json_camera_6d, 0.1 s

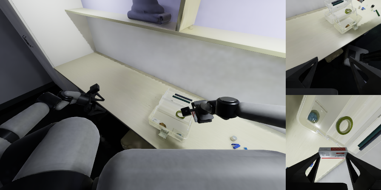R 311 117 621, 8 49 87, -11 -86 50, 70. L -230 59 625, 71 32 62, 32 64 -70, 90. Base. Camera 682, 0 -71 -71
{"right": {"position": [0.311, 0.117, 0.621], "rotation": [-0.991, 0.136, 0.015, -0.110, -0.859, 0.500], "gripper": 0.070}, "left": {"position": [-0.230, 0.059, 0.625], "rotation": [0.626, -0.697, -0.350, 0.322, 0.640, -0.698], "gripper": 0.090}, "base": [0.000, 0.000, 0.000]}

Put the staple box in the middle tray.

{"right": {"position": [0.287, 0.112, 0.631], "rotation": [-0.966, 0.252, -0.066, -0.252, -0.838, 0.484], "gripper": 0.059}, "left": {"position": [-0.230, 0.059, 0.625], "rotation": [0.626, -0.698, -0.349, 0.322, 0.638, -0.699], "gripper": 0.090}, "base": [0.000, 0.000, 0.000]}
